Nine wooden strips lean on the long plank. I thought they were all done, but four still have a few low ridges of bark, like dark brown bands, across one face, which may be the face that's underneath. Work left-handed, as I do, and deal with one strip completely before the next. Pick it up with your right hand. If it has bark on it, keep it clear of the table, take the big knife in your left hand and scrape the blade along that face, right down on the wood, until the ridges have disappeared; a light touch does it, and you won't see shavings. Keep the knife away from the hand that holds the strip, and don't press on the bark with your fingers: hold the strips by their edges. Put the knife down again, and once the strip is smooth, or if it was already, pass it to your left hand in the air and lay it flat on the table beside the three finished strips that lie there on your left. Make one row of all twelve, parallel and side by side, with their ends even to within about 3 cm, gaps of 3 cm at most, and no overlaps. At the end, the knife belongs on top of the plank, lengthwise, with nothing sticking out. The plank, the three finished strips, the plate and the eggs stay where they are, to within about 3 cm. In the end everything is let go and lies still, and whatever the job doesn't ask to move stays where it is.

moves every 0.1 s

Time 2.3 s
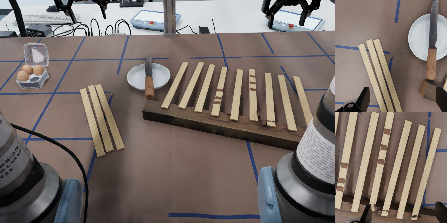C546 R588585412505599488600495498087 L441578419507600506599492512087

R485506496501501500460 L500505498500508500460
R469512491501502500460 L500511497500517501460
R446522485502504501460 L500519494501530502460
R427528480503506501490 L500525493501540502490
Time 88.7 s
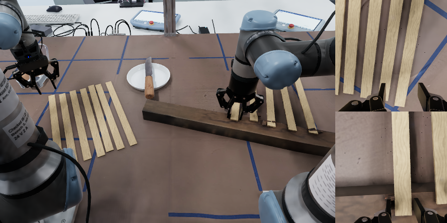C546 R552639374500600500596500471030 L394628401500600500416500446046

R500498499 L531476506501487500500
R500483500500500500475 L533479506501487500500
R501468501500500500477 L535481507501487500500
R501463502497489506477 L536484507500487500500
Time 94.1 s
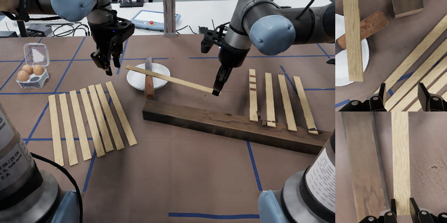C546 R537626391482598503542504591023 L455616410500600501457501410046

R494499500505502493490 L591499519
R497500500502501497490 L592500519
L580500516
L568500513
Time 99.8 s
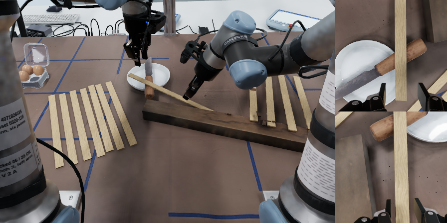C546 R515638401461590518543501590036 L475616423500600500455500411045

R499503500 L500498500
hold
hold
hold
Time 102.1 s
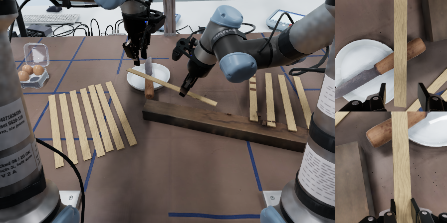C546 R511636403468594516545500589024 L475616423500600500455500411045

R504460498494500487490
R503473499496500492490
R502484500498500496490
R501491500
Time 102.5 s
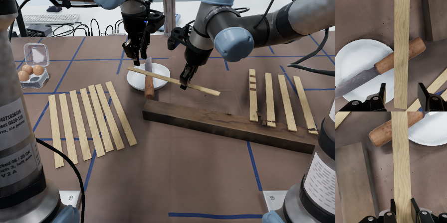C546 R512628402476596512545500589024 L475616423500600500455500411045

R500495501
R500497501
R500498501
hold
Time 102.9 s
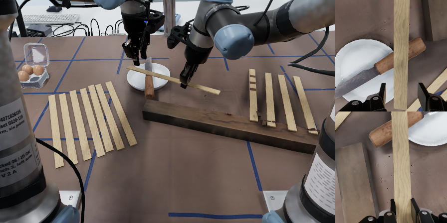C546 R512627403477597511545500589024 L475616423500600500455500411045

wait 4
L501512500
L501524500
L501531500
L501536499
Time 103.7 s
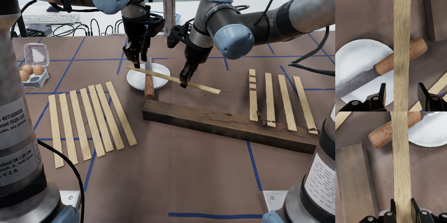C546 R512627403477596512545500589024 L475620423500600500455500411045

L501528499500501500460
L501519499500501500460
L500512499500501500460
L500507499
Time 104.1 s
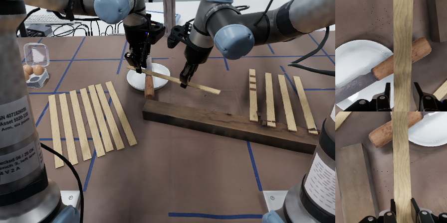C546 R512627403477596512545500589024 L475625423500600500454500411025

L500504500500500500467
L500503500500500500481
R499500499500500500522 L501502501500500500494
R499499499500500500522 L500501500500500500494
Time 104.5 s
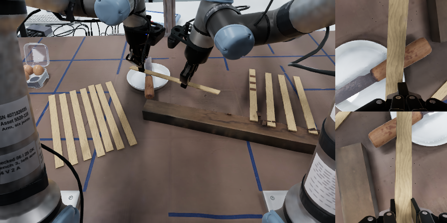C546 R513627403477597512545500589024 L475626422500600500454500411001

R504486498500503500521
R508473496500505500521
R525463492501518500520 L485500496500501500500
R540457488501529500500 L471501492499502500500
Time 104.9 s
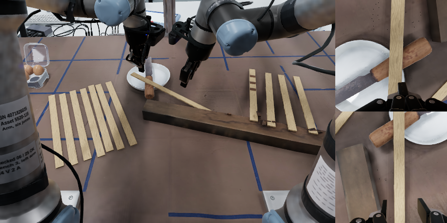C546 R514623401477597513550500587046 L474626422500600500454500411000

R557465484502540500500 L447501486500507500500
R569476480501546500500 L428500481500512500500
R577490478502550501500 L414500477500516500500
R581500478502552501500 L405501474500518500500
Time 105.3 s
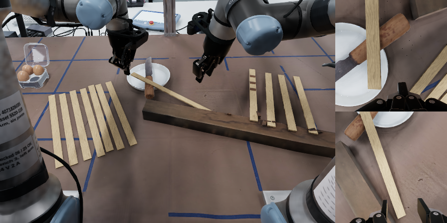C546 R529616397483596521577500564045 L458627419500600500447500415000

R583508477502553501500 L401501473500520500500
R583513477502553501500 L399501472500520500500
R583518478502553501500 L398501472501521500500
R583521478502553501500 L398501472501521500500
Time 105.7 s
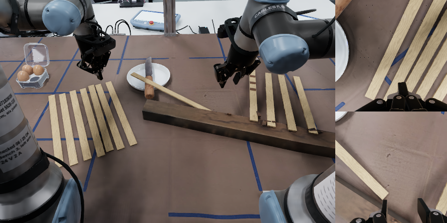C546 R549619390493596527597500525045 L434627413500600499433500426000

R578529482502553501500 L398501472501521500500
R574536486502552501500 L398502471501521500500
R557540493502540500500 L398502471500521500500
R541541500501528500500 L398503471500521500500
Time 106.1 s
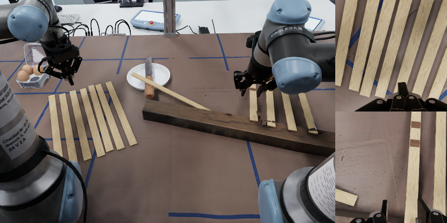C546 R566627386505596529599500484045 L409628408500600500421500439000

R525532502501516500500 L401512472500521500500
R514522503500509500500 L404522473500521500500
R508512502500504500500 L421542478501519500500
R504506501 L437560482501517500500
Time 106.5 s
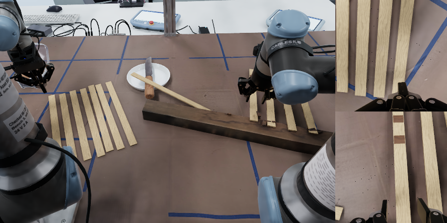C546 R570633387507596528597500474045 L387633403500600500412500453000

R503502501 L458563487500512500500
R502501501 L475560492500507500500
L487543495500504500531
L494527497500502500531
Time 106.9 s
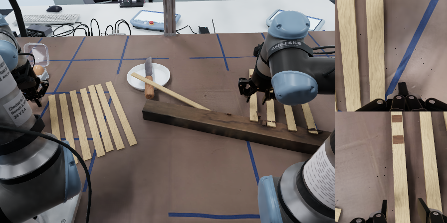C546 R571634387508596528596500474045 L379647401500600500408500460000

L497515498500501500531
L499507499500500500531
L499503499500500500518
hold
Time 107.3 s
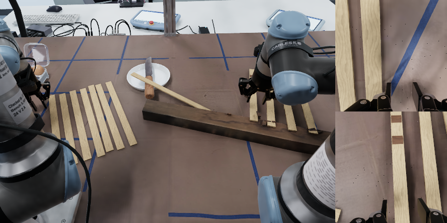C546 R571634387508596528596500473045 L378650400500600500408500461031

hold
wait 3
R494488501501498500500 L500483501
R489477502501496500500 L501466501
R473474506502484501500 L508441503500495500500
